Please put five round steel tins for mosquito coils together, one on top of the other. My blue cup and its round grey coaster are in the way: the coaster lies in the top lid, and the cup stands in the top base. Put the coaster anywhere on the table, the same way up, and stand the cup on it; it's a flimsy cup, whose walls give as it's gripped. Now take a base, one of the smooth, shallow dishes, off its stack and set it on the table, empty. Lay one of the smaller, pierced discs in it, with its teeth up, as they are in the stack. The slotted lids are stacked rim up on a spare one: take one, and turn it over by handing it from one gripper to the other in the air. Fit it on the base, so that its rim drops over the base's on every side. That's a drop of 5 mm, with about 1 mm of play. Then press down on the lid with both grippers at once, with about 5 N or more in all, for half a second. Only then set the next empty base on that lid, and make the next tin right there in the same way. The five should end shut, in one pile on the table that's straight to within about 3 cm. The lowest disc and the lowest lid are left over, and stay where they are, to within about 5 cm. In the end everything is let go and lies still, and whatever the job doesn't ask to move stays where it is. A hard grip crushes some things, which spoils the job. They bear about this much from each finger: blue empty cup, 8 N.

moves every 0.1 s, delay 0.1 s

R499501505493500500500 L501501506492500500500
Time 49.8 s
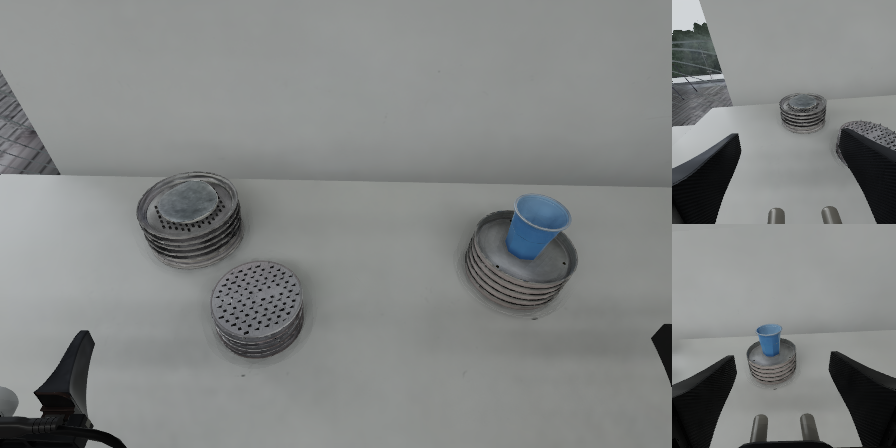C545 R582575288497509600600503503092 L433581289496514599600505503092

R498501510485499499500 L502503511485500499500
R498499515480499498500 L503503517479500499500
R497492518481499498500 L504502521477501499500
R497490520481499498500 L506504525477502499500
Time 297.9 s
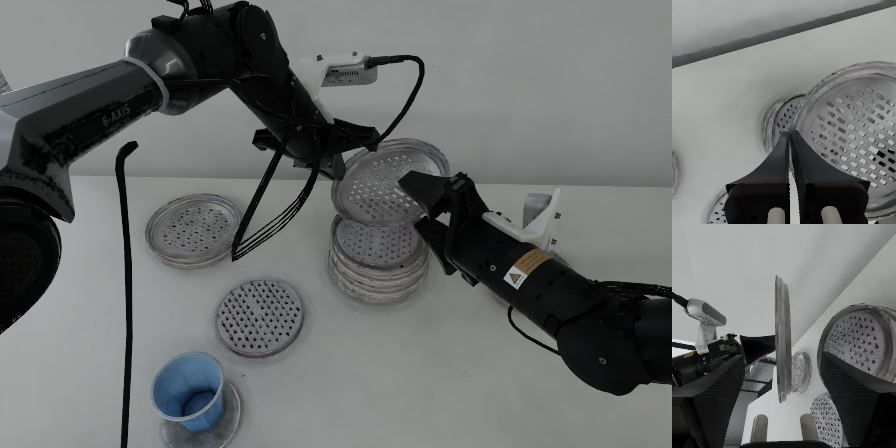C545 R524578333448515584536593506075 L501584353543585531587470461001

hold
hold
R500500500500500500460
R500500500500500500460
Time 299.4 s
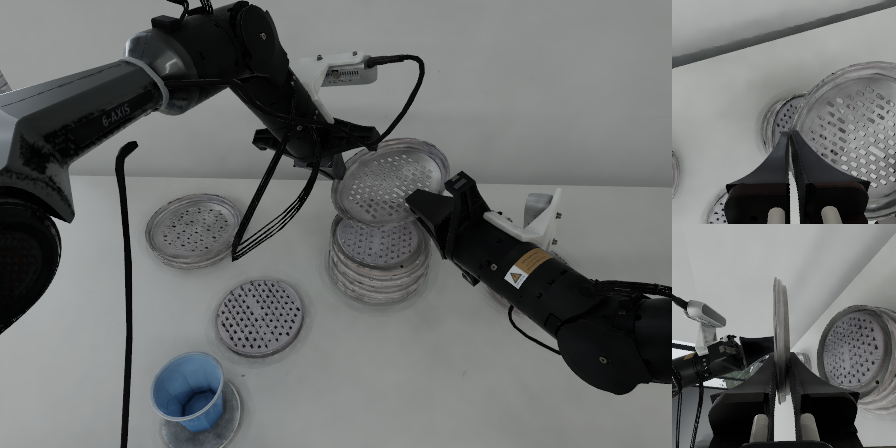C545 R524578333448515584536593506012 L501584353543585531587470461001

hold
hold
hold
L500500500500500500516
L500500500500500500516
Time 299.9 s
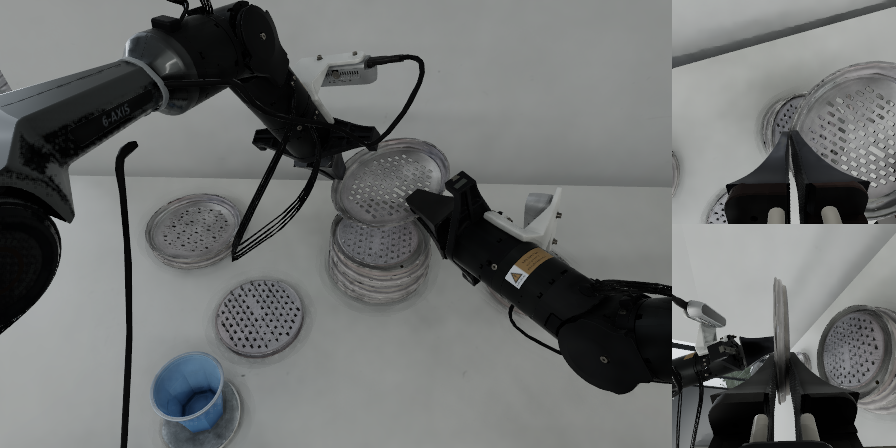C545 R524578333447515584536593506012 L501584353543585531587470461005

L500500500500500500511
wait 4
L498494500
L496488499
L485491503
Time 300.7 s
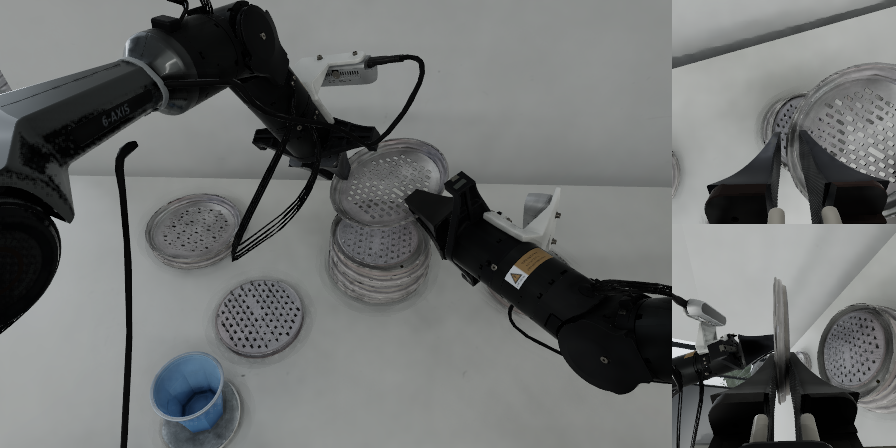C545 R524578333447515583536593507012 L501583353543585531587470461015

L474496507
L466502512
L463506513
L475507507
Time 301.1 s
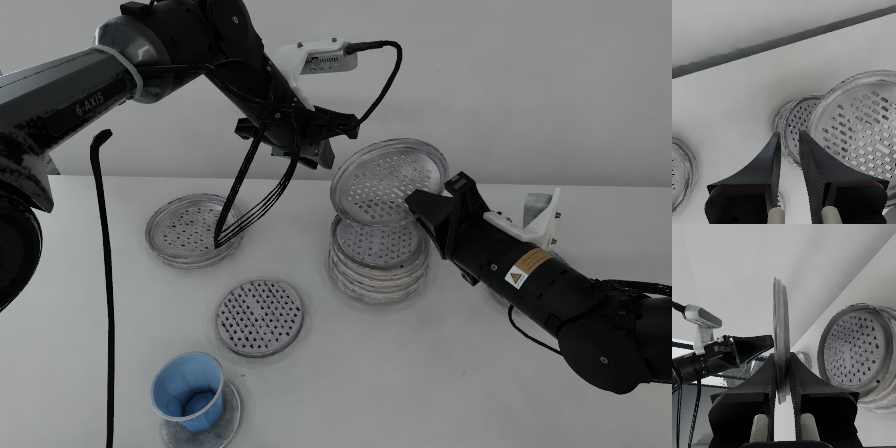C545 R524578333447515583536593507012 L492581356544584533587470461015

L487507501497501501500
R501500500512498481490 L495508498497501501500
R500500500525496462490 L500508496497501501500
R500500500534494447490 L500507497497501501500
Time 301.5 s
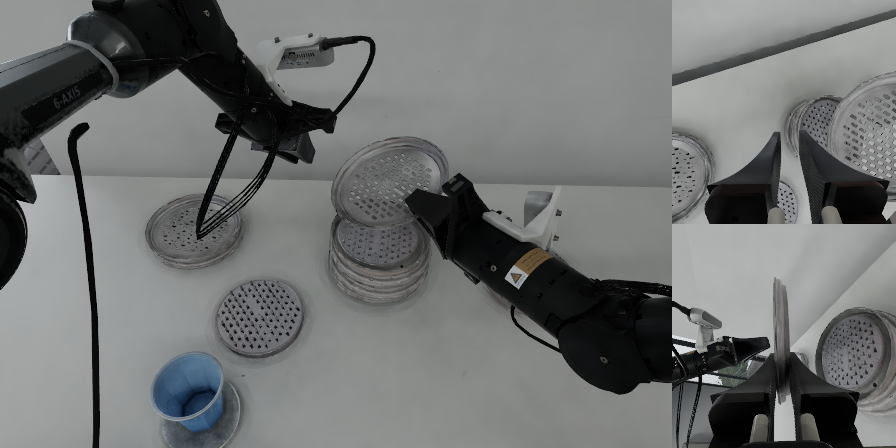C545 R524578333447515584556580521012 L489581358543584533587471461015

R500499500537494442490 L500507497497501501500
R500499500538493441490 L500506497
R499499499538493441490 L500504499
R499499499538493441490 L500502500
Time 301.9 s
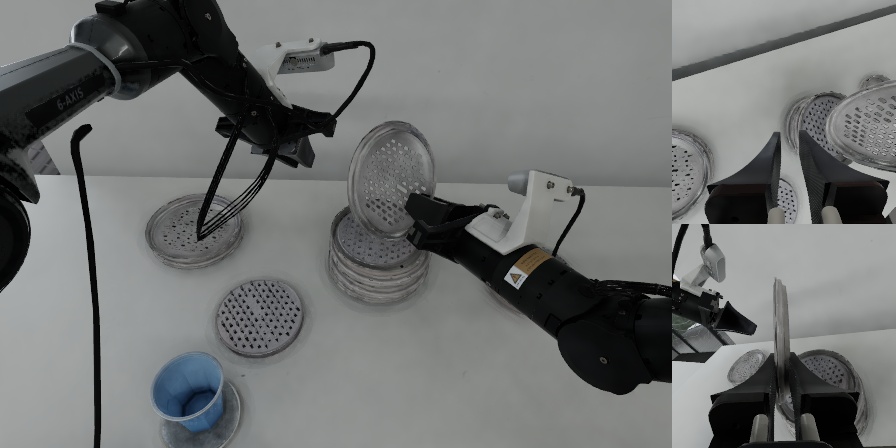C545 R524578333448515584585525547012 L489583357543585531587470461016

R499499499538493440490
R499499499538492440490
R499500499538492440490
R498500499537492440490
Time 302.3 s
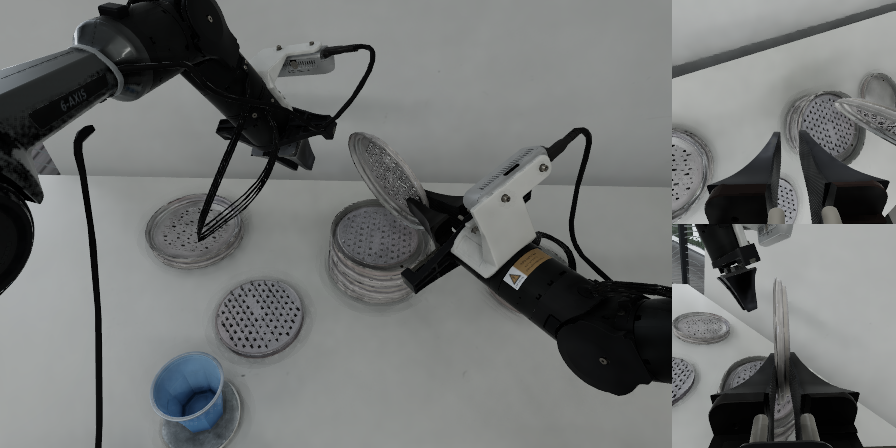C545 R524577333448514584569448551012 L489583357543585530587470461016

R498501499537493440490
R499502499537493440490 L506504506503506502500
R499502499536493441490 L512508511507513504500
R500513501520494458490 L517512515510518505500
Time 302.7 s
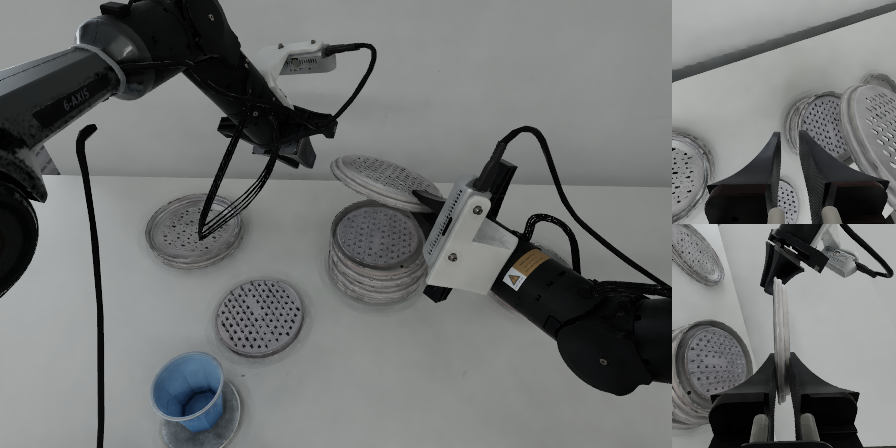C545 R524577333448513585511403522012 L490584359543585531585473456016

R500524502504496474490 L519513516511520505500
R500533503492498487490 L520511517512520505500
R502534505488500491490 L521508518512519504500
R503524504490500495490 L515502513509513502500
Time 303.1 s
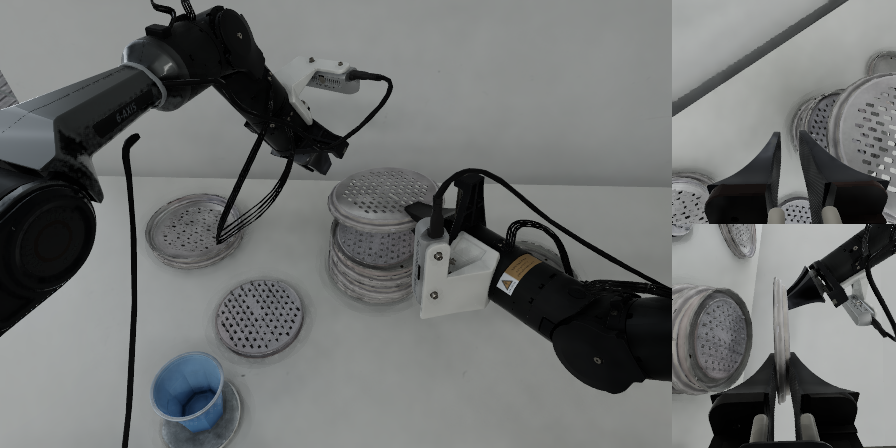C545 R524585333448524582486403520012 L496590364545585529574484435016

R502513503494500497490 L514501512509511502500
R502505502497500499490 L513500510509511501500
R501502502 L513500510509511501500
R502503501 L510498508507508500500
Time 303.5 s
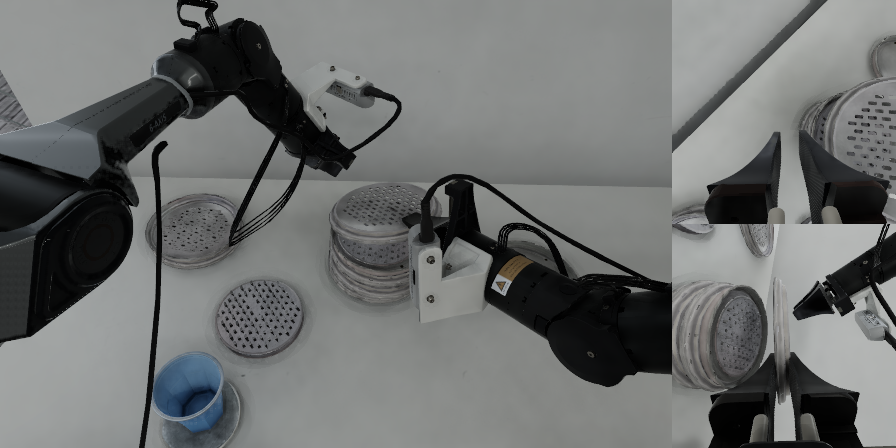C545 R524587333449528581483404523012 L499593367546584529564491424016

R502503501497501501490 L509496508507506500500
R502503501 L508494508507505500500
R501502501 L509493508507505499500
L509493508507505499500
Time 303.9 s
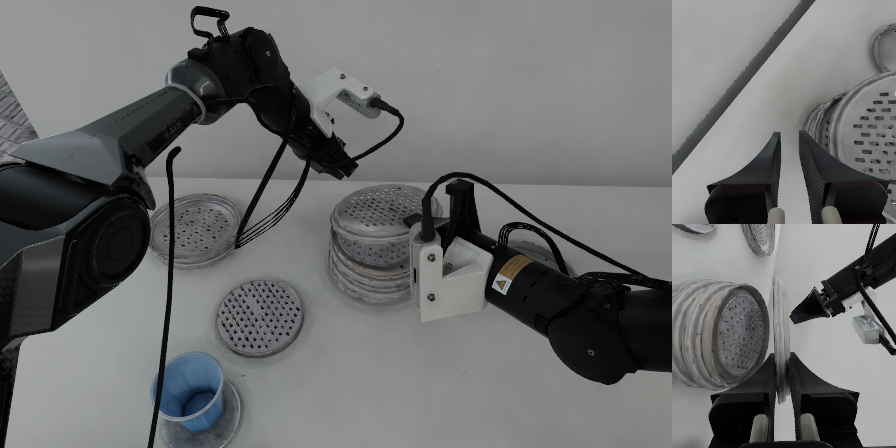C545 R524588334449530581484405525012 L502595368547583529559495419016

L509494508507505499500
L509493508507505499500
L507492506506504499500
L505490505505502498500
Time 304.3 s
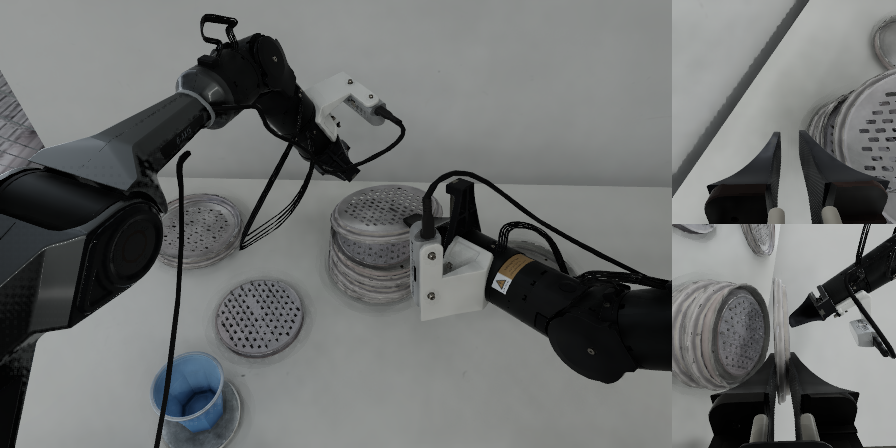C545 R524588334449530581484405525012 L503596370548583529553499415016

L504488503503500498500
L503488503503499498500
L503488502503499497500
L503489501502499498500
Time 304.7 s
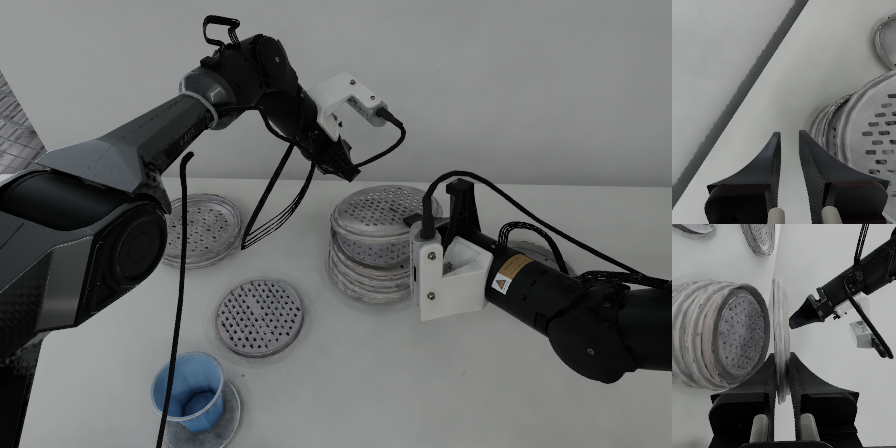C545 R524588334449530581484405525012 L504596370548583530552500415016

L502490501502499498500
L501491501
L501492501
L501495501
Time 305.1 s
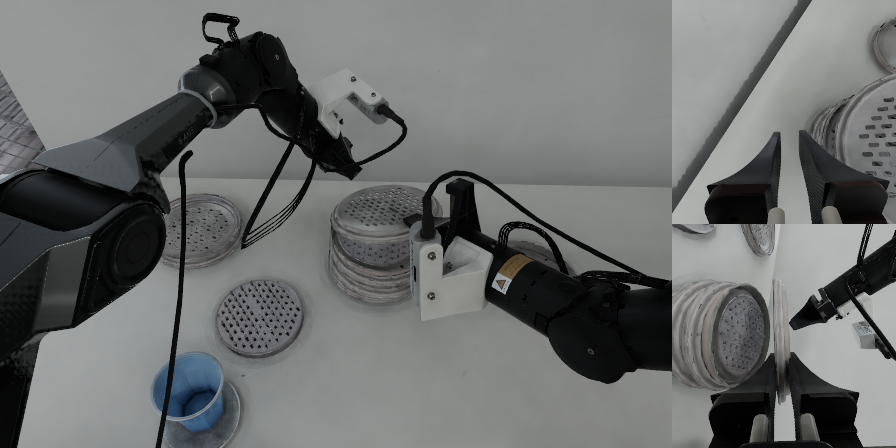C545 R524588334449530581484405525012 L504594371549581531553501415016

hold
hold
hold
R499504502 L502510497
R498507504 L503517495
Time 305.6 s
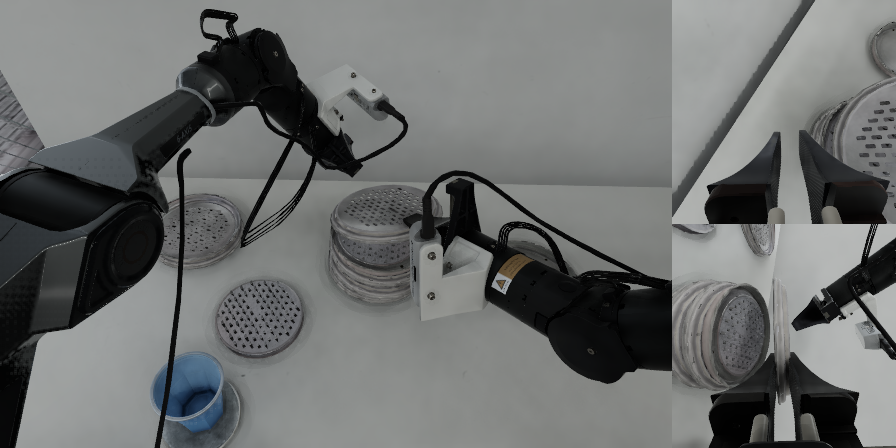C545 R524588334449530581484405526012 L504594371549581532553501415016

R497509505 L504522494
R497505504 L504520495
R497500503503500501490 L502512497
R498499502503500501490 L501509499
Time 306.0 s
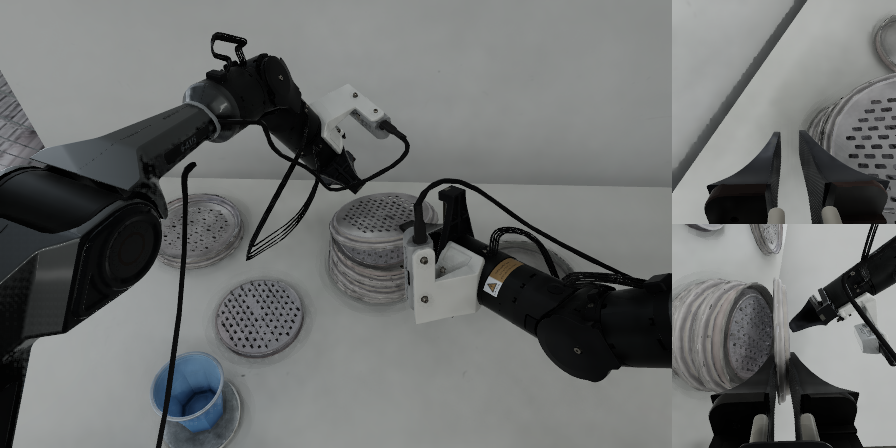C545 R524592335450532580483405527012 L506601369549581531554500416016

R499499501 L500508500
R499500500 L500509499
R499500500 L500510499
R500500500 L500509499
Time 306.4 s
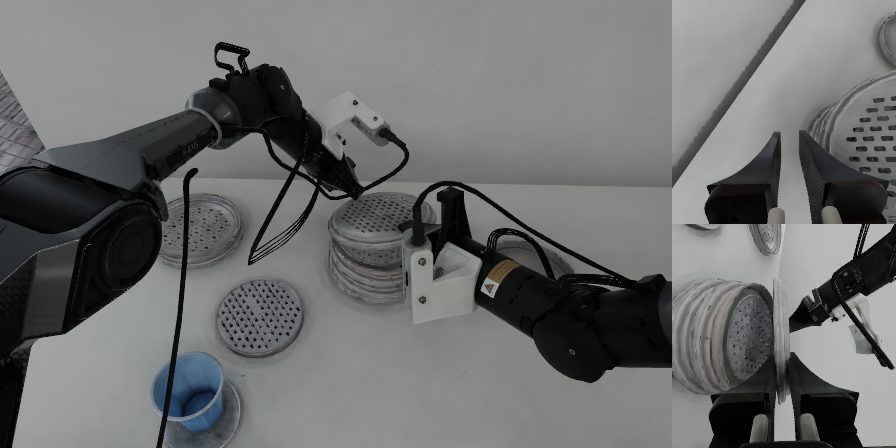C545 R523593335449531581484405526012 L506603369549581532554500416016

R500503499 L500506499
R500505499 L499505499
R500504499 L499505498
R501502499 L499505498
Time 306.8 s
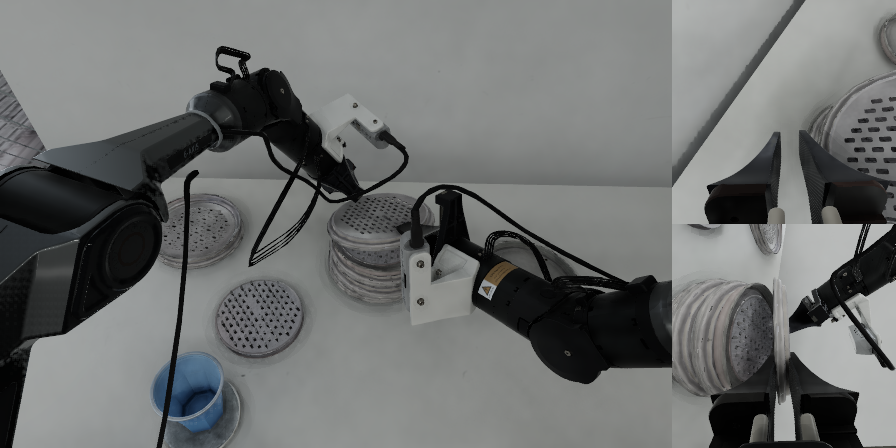C545 R523594336449531581484405526012 L506603369550581532554501416016

R501499498 L500504499
R501499498
R501499498
R501499498
R501499498
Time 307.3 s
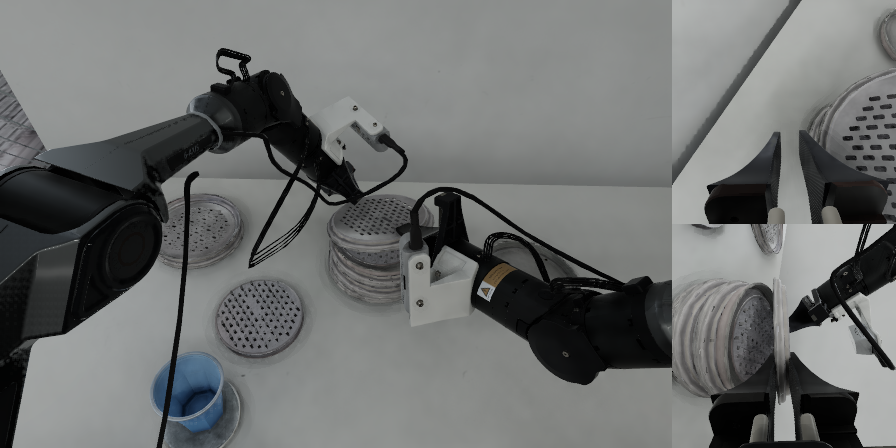C545 R523594335449530581484405526012 L506604369549581532553501415016

hold
hold
hold
R499499500500500501540
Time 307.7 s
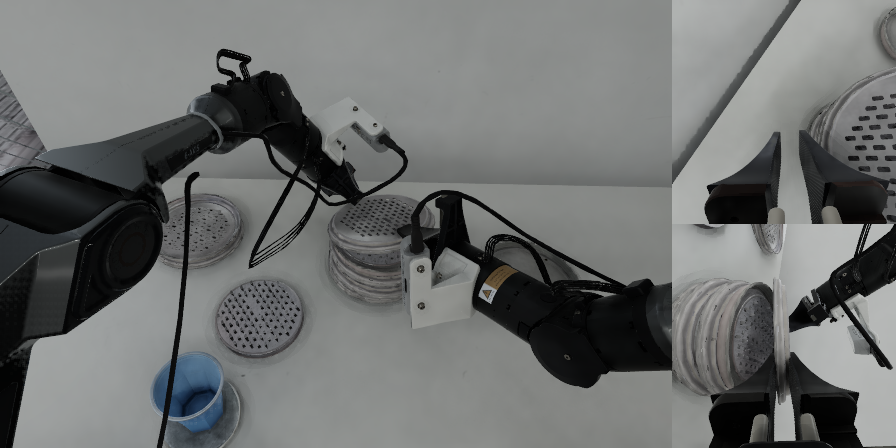C545 R523594335449530581483405525012 L506604369549581532553501415016

R499499500500500501540
R500499500500500501540
R500500500499500500520
R500501500499500500506
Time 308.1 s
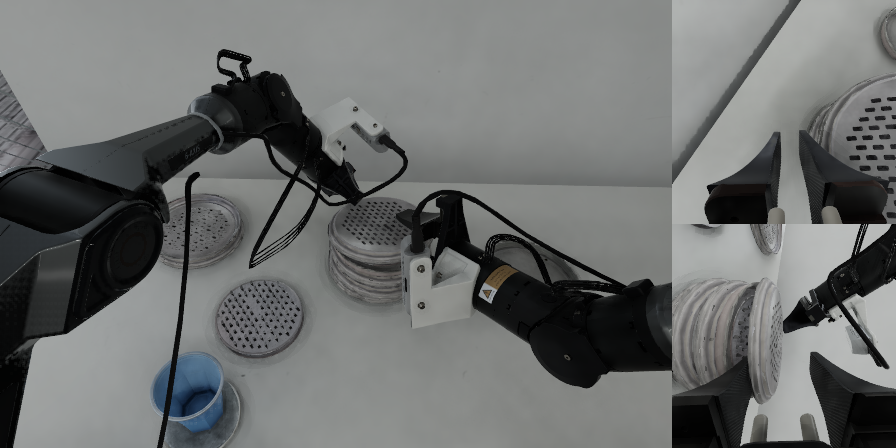C545 R523594335449529581484404524059 L506604369549581532553501415016

hold
hold
hold
L501500498
L502500496
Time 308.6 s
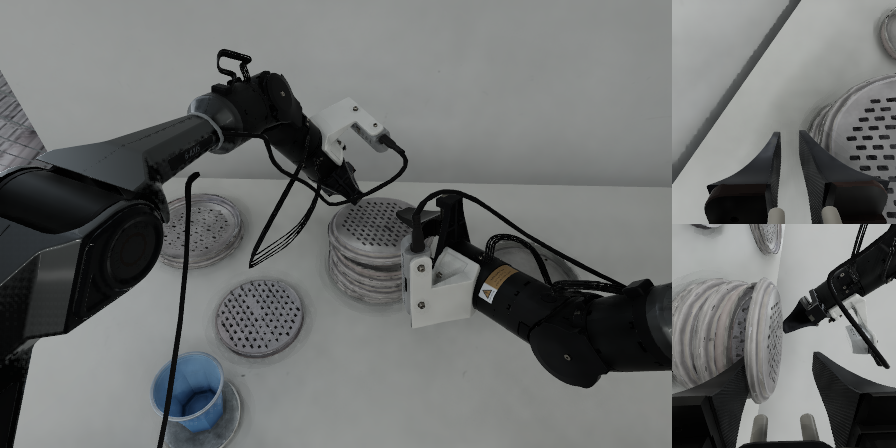C545 R523594335449529581484404525059 L506604369549581532553501415016

L503500494
L503500493
L503498494
L503496495
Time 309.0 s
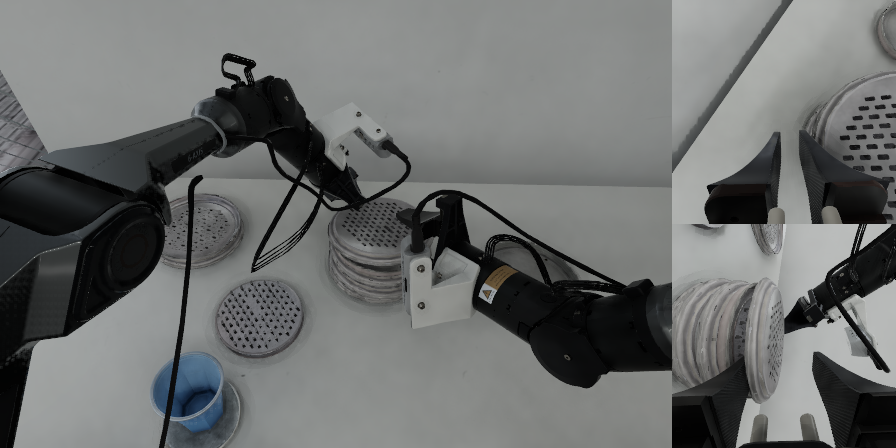C545 R523594335449530581484405525059 L507605367549581531553500415016

R503498495 L502496496
R506497490 L502497496
R509496486 L502497497
R510497484 L501497498
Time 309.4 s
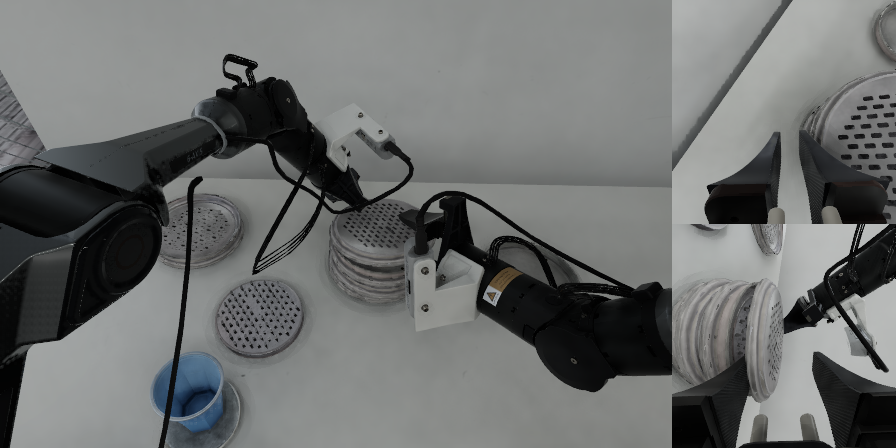C545 R525594333449530581484405525059 L507605366549581531552501415016

R510497484 L501497498
R510497484 L502497497
R507498489 L503497496
R503498494 L503498495
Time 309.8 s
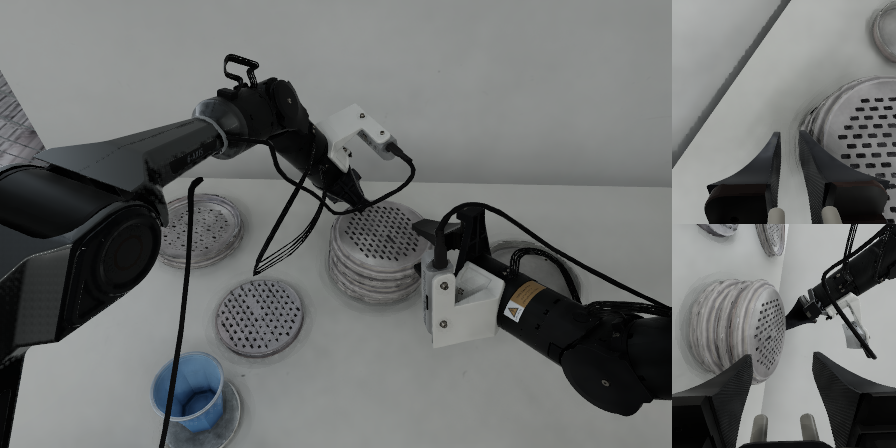C545 R528592328449531581483405526059 L508605365549581531552501415016

R500494499496500497500 L502498497
R498489501491500494500 L501499498
R498493502491500494500 L499487500
R499500501494500496500 L498478501
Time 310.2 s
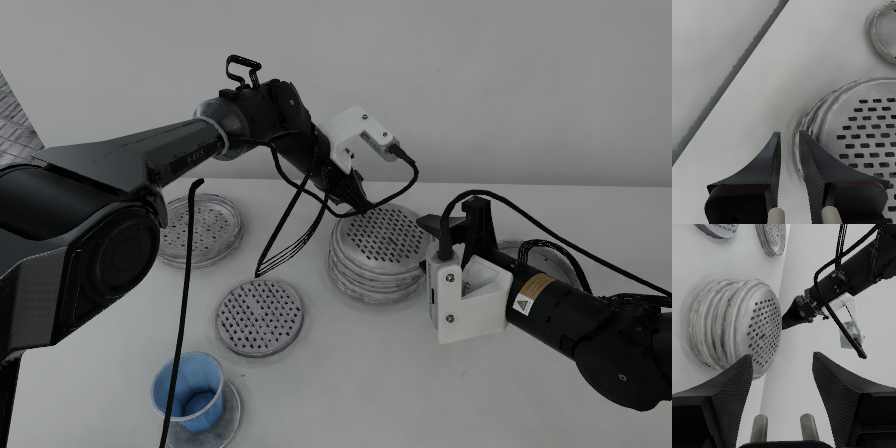C545 R528589328451537579480407531059 L508604365549581531552501415016

R500504500497500498500 L498472501
R500504500 L499478495
R499503500 L501486490
R499503500 L502494488
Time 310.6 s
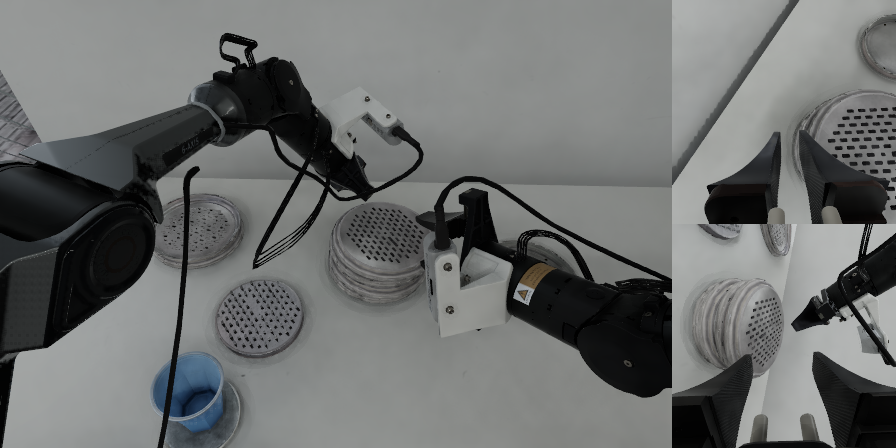C545 R528589328451539578479408533059 L509597364550580532552502415016

R499502500 L504498488
R499502500 L503500490
R499502500 L502499492
L502498494
